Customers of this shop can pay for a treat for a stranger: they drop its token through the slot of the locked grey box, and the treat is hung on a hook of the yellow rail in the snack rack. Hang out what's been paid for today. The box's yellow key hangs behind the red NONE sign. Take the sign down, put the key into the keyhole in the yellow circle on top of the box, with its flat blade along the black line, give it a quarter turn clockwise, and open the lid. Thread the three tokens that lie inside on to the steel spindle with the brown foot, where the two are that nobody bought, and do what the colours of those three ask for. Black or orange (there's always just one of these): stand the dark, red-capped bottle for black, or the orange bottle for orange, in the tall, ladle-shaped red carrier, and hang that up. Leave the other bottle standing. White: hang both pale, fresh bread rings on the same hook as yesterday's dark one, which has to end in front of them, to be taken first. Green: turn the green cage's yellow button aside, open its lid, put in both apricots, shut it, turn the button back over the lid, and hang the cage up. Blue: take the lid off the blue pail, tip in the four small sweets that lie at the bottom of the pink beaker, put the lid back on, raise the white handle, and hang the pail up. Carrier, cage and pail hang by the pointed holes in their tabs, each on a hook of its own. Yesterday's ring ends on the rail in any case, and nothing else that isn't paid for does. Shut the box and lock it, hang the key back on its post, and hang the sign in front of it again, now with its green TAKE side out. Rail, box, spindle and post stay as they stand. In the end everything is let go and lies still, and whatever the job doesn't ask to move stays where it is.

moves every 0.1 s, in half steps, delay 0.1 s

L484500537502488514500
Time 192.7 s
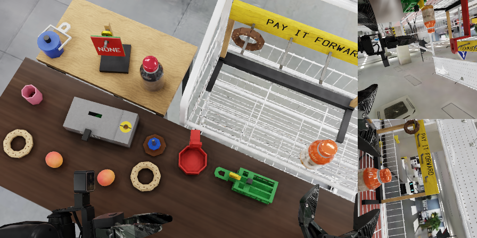C573 R589710282519495598597518482094e553685141 L502703257597479509482404479095e429680184

L468500575505474528500
L453496604509466537500e486494498
L448498609507464541500
L444500611508464543500
L447498615510466543500e498510521
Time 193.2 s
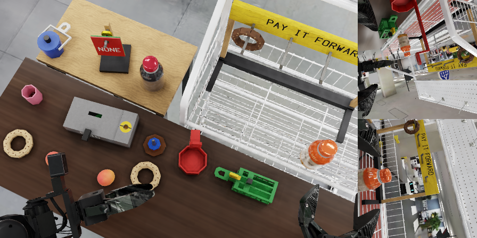C573 R589710282519495598597518482094e553685141 L492705281592512537522405476095e429681186

L447498615512470543500
L449500615512472543500
L451500616512472543500
L451500616514474542500e476512549
L453498614514476542494e456502550
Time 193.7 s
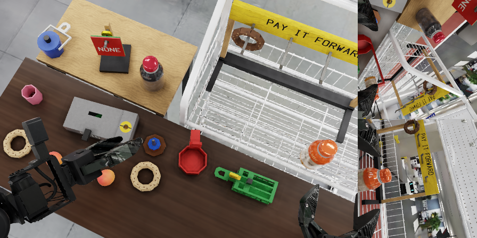C573 R589710282519495598597518482094e553685141 L477707312567540562563425480095e430686196

L455506603512480547494
L456504607514482546494
L453498612516484546500e468502575
L453502612517484548500e461494576
L454510608517486550500
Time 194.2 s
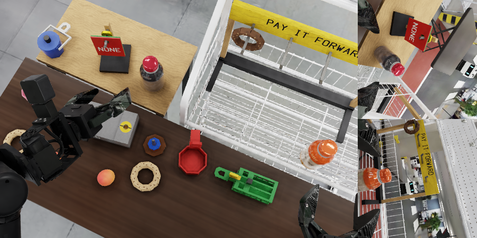C573 R589710282519495598597518482094e553685141 L464709337536554576590458487089e423687210

L467514599516490546500
L474516594517492542500
L489522575514494534500
L500526559511494529500
L506514532505498515500
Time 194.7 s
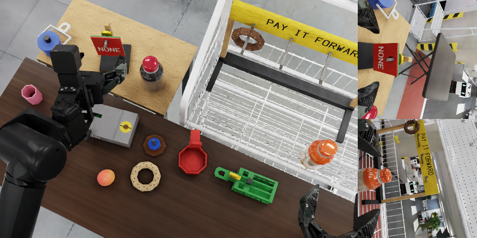C573 R589710282519495598597518482094e553685141 L455715361506550586600499494088e420686226

L508504509
L500496502
hold
hold
L501510520
L505520540502498498500
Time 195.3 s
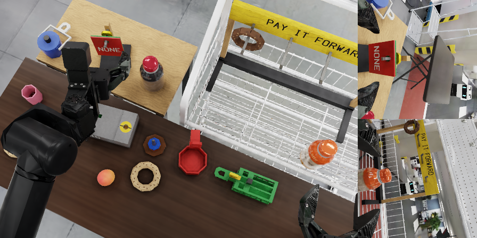C573 R589710282519495598597518482094e553685141 L456716364505550586600500493088e421686230

L505520538
L507514527
L505510517
L504504513
L501502508500500500470
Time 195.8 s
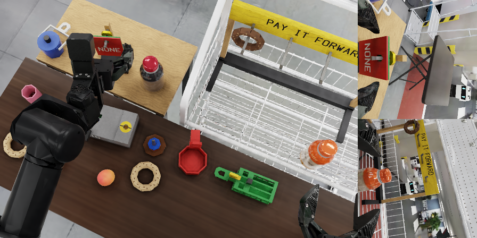C573 R589710282519495598597518482094e553685141 L456720370505550587600500494088e423686234

L501498504500500500470
L500498502500500500474
L500500500500500500487
L500500500500500500487
L500500500500500500487
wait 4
R465490498499494484500 L501494496
R429480498497488470500 L501490492496500501490
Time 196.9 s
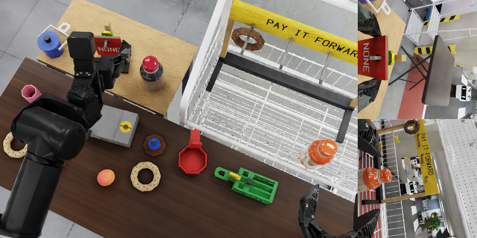C573 R586709282518495598598513483094e554684141 L457719370505550587600500494072e423686235

R400472497501482461500e543486476 L499492482490500500490
R390468497505478457500e559488479 L496494478486500500490
R380468501508472454500 L497490480486500500490
R381462505515472457500 L498486486488500500490
R388464508519472458500 L500484486494500499490
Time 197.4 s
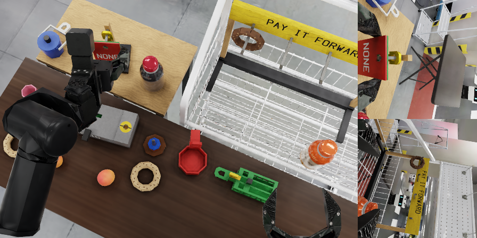C573 R558701282494486599597474502094e562683139 L456719365505561579600500494072e424686236

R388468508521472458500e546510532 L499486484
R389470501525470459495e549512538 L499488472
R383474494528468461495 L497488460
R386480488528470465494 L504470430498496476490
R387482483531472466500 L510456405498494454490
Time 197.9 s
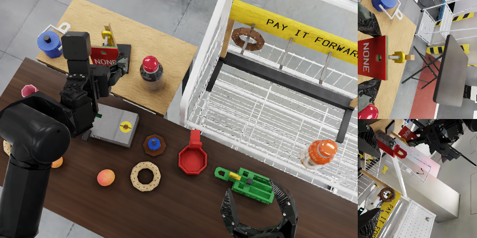C573 R529694281461473588578439515090e569686148 L458713356509561579600492494072e425687230

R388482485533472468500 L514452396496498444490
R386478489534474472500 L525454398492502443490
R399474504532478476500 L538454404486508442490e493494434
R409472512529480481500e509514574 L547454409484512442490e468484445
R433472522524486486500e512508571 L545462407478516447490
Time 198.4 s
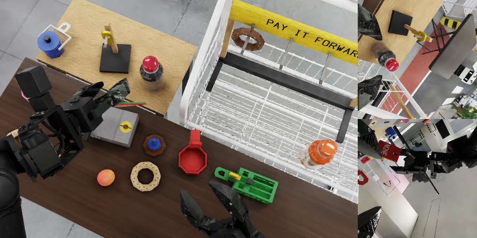C573 R502689279436464568557418509088e570690161 L469699330545553572581442492062e426688212

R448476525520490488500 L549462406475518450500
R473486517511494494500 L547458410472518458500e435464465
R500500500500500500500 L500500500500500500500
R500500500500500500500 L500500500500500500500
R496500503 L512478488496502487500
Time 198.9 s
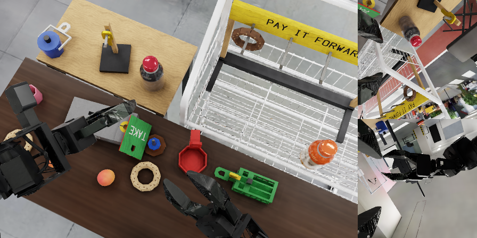C573 R496686282432462562552415505088e571691170 L476692318564547561563423494059e419684206

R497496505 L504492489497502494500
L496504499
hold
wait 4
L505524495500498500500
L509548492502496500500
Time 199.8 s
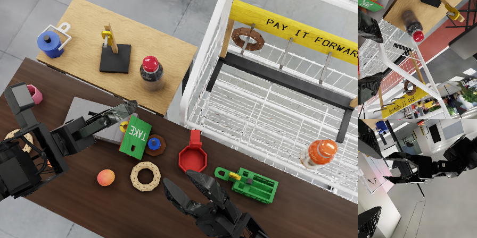C573 R495686283432461562552415504088e571691171 L477692316565546560561421494059e419684204

L495556472502496500493e508488442
L476552457502498500493e481468428
L454568437499504508482
L442574433498508513485
L436580438497512515479e449446450
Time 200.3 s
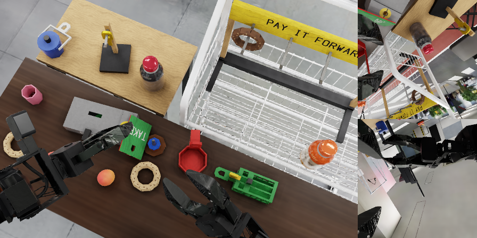C573 R495686283431461562552415504088e571691171 L470708305565547560564423491044e418679191

L441582443497514517485e433438463
L456584449495518517489
L472576458494518513495
L488556480496514511500
L503544493497512509500e468486524
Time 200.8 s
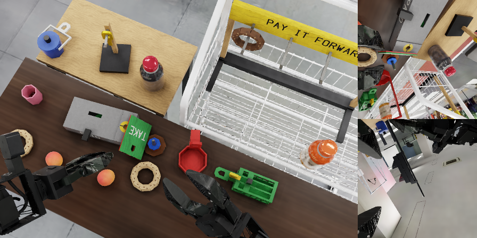C573 R495686283431461562552415504088e571691171 L460726295565557550571432484029e408670186

L508520501498508502500e475490519
L505510495
L501502496
hold
hold
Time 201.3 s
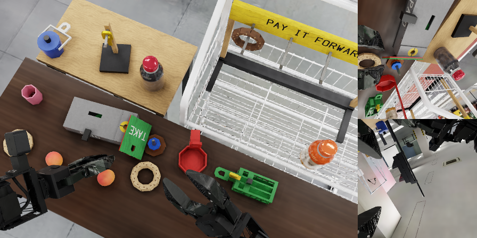C573 R495686283431461562552415504088e571691171 L460728295566558548572432482029e405669189

L519516513
L537530528500502500500
L542526533502504500500
L533520529
L520514519
L514510512
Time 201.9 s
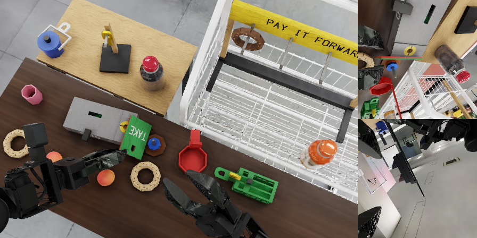C573 R495686283431461562552415504088e571691171 L467734301567558547571433481029e407673195

L505504507500502500472e492498512
L503500504500502500472e489496508
L500500502500500500480
L502502498500500500495
L502502500500500500495
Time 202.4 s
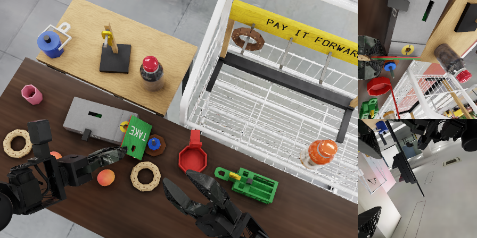C573 R495686283431461562552415504088e573690172 L469735302567557546571433480006e406674197

L500502500500500500495
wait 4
R506500499495480483500 L496482501
R512498498488460466500 L492462503
R527490503490456457500 L491442494506510497495
R525488502492454457500 L491436481509522494495
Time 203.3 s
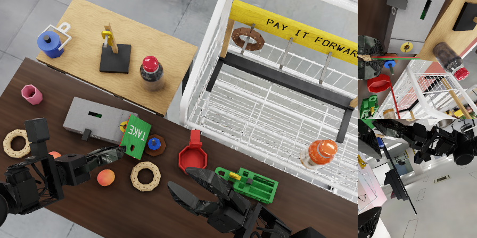C573 R496686282413481546532408522088e582686181 L468729301569556545570432478006e403671196

R525494502492454457500 L485436450517534491495
R528500507494456454500 L483436426524542488495
R526508510494458452500 L490458410527544489495
R527512514494460452500 L505470412530546487495
R521520517495460450500 L526480426530542487495
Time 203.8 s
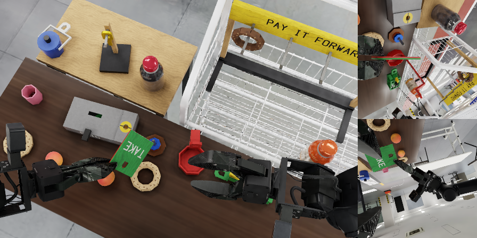C573 R501688281402518511487406533088e595673205 L466715287587540529550434444006e394660193

R516524520495462448500 L537486445530538487495
R503524518495468446500 L554476470534540484495
R495526515494470444500 L561472491538542483495
R493514507496482468500 L561466510542544485495
R497502509500496490500 L554468517542542485495
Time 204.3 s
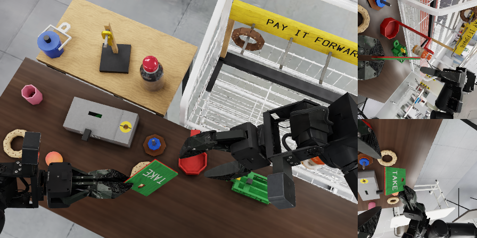C573 R502694284422559480437426525088e591654231 L479708277598521500510456411006e393661199

R507504503 L531480515527524489495e515534548
L512494508508506497495e511516514
L503496504
L500494502
L500494502
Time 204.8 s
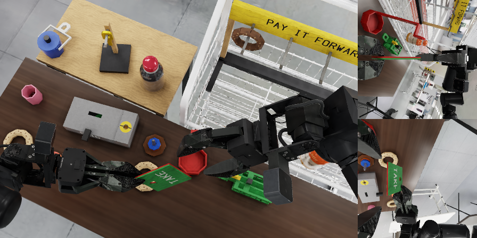C573 R503694284422560480437427526088e590652233 L483706279598518492499466406006e394666207

L500496502
L500496502
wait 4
R481518493
R461534485498498498500
R456534479
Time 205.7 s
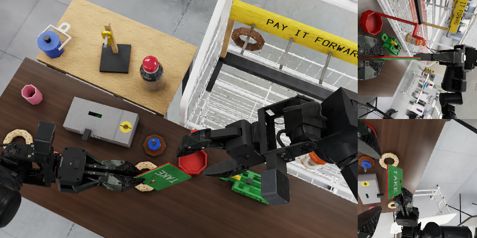C573 R501697284423561481436427526088e590653233 L483706279598517493499466406006e394666207

R463526484
R476518490
R482510491
R489504496498500500470e499494504
R493500497498500500470e499492506
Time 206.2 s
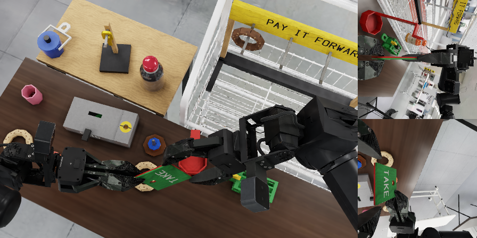C573 R495702281423561479436428527086e586656232 L483706279598517493499466406006e394666207

R498498500500498500474
R500498500500500500487
R500500500500500500487
R500500500500500500487
hold
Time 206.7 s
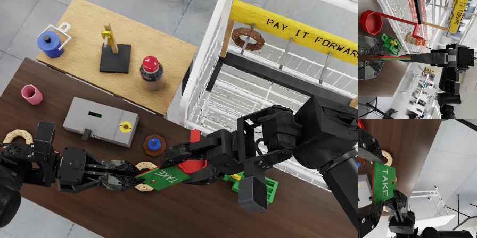C573 R494702281423561479436428527072e586656233 L483706279598517492499466406006e394666207

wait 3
L500500500500500500514
L500500500500500500514
L500500500500500500512
L500500500500500500506
hold
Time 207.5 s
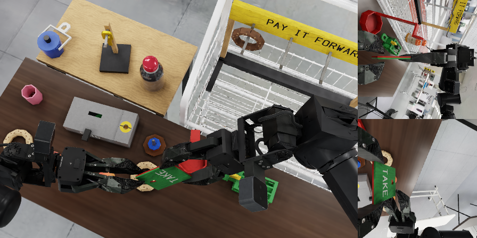C573 R494702281423561479436428527072e587655233 L483706279598517492499466406018e394666207

hold
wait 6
R523482506 L472496501
R545464512 L442490504
R566452517504518511490 L434492520501488506500
R573452512506536523490 L445490532504476510500
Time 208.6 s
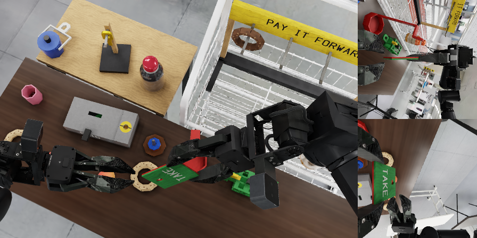C573 R500697282422559480438427528072e591654230 L476704280598517494500467406019e393664206

R578466484505542530490 L457482564504462513500
R570472461506540532490 L462476596505452517500
R576478446504544534490 L471472615505448519508
R583476439504550536490 L476476620504446522508
R585484440504548534490 L479480623504444524512
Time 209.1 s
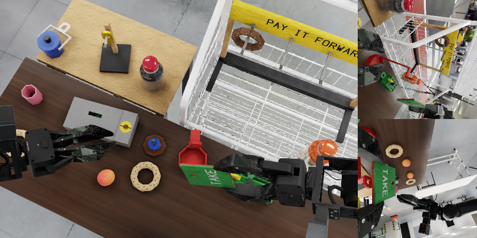C573 R520688277408535517474412540072e614659198 L466700303589532533541473413022e394663200

R582488445504544532490 L479482625504444524508e531546527
R568496458501536526490 L479492625502444522511e543562547
R557504464500530520490 L480498627503444520508
R529502481500516510490 L485514624503444518509
R510506490 L489526622503442516506
